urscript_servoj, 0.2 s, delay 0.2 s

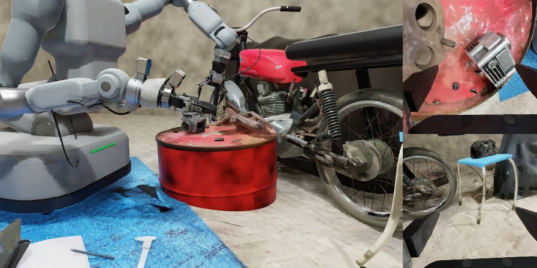R joints -77 75 28 116 14 -23 -1, 544 -201 184, 96 16 -23, 16 -99 0, 101. L joints 111 45 -44 -94 -61 34 58, 370 352 159, -27 -5 -96, -87 -42 27, 99. Camera 723 -948 267, -28 94 -19, 96 29 0
servoj([-1.3362, 1.3054, 0.4857, 2.0270, 0.2382, -0.3941, -0.0246]) # right
rq_move(0) # right
servoj([1.9363, 0.7845, -0.7727, -1.6481, -1.0624, 0.5868, 1.0106]) # left
rq_move(7) # left

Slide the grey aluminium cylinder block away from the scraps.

servoj([-1.3220, 1.2634, 0.4006, 1.9711, 0.3302, -0.4685, -0.0070]) # right
rq_move(100) # right
servoj([1.8093, 0.7548, -0.6574, -1.8213, -1.2361, 0.6963, 0.7531]) # left
rq_move(29) # left
